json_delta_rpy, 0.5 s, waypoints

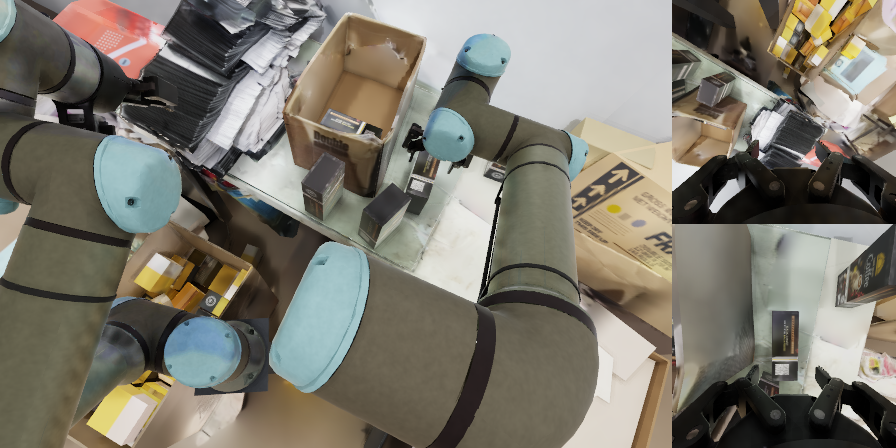R 384 -270 166, 0 0 -100, -42 -91 0, 88. L 371 271 410, 48 0 -88, 2 100 1, 87. Camera -45 -8 871, 38 -4 -92, -6 -100 2

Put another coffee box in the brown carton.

{"right": {"position": {"x": -0.3, "y": 2.1, "z": -72.3}, "rotation": {"roll": 0.0, "pitch": 0.0, "yaw": 0.1}, "grip": 0.99}}
